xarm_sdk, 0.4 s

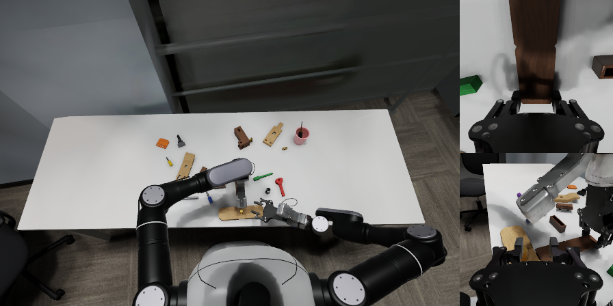R 305 -65 106, 37 90 -23, 93 -37 6, 31. L 473 -7 29, 25 0 -97, -1 100 -1, 37. Camera 59 29 1159, 43 0 -90, -5 -100 -2
right.set_servo_cartesian([304.7, -65.4, 105.5, 165.6, -76.1, 82.2])
right.set_gripper_position(404)
left.set_servo_cartesian([473.2, -7.0, 28.7, -179.6, 14.4, -179.5])
left.set_gripper_position(480)

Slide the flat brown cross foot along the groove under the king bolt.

right.set_servo_cartesian([294.2, -45.8, 78.0, 181.4, -75.0, 65.8])
left.set_servo_cartesian([474.9, -6.1, 17.4, -180.3, 14.8, -179.8])
left.set_gripper_position(0)
